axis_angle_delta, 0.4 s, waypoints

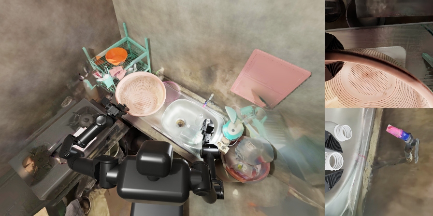R 520 -388 59, 92 -18 -34, -19 -98 0, 28. L 485 265 226, 45 -15 -88, 70 -55 45, 11. Camera -122 -47 1397, 49 3 -87, 7 -100 0

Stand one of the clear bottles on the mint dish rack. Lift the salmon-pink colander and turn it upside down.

right position: 0.1 1.1 4.8; rotation: 0.64 -0.75 0.18 0.1; gripper: 0.0
left position: 1.8 -1.5 5.8; rotation: 0.62 -0.34 -0.71 25.4; gripper: 0.0
